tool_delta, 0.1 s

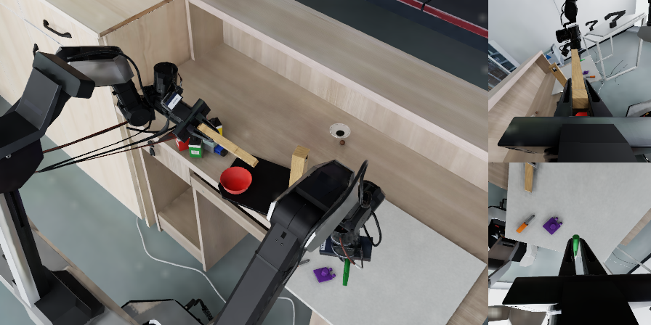R 228 956 553, 21 97 13, 95 -17 -27, 11. L -73 821 801, 75 2 -66, -61 43 -67, 18. Camera 1073, 0 75 66, 100 0 0

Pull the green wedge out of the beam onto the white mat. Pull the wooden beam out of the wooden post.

R475511529509484491489 L498501500500500499482
